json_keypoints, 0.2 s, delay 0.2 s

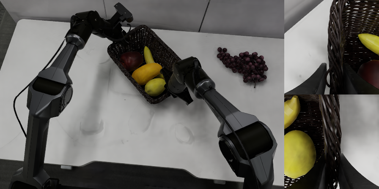R 374 -71 86, 8 9 -99, -69 -71 -12, 15. L 572 131 86, 31 -40 -87, -69 -72 9, 18. Camera 13 -12 937, 37 5 -93, 13 -99 0
{"right": {"points": [363.6, -81.8, 205.6, 385.6, -58.8, 88.6, 361.5, -83.5, 84.4]}, "left": {"points": [535.1, 178.7, 189.5, 558.7, 117.2, 87.4, 584.9, 144.8, 83.9]}}

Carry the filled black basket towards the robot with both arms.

{"right": {"points": [364.0, -81.0, 224.6, 380.9, -63.3, 106.7, 367.0, -77.5, 104.3]}, "left": {"points": [534.4, 177.7, 211.9, 563.0, 121.7, 109.2, 576.8, 136.0, 107.2]}}
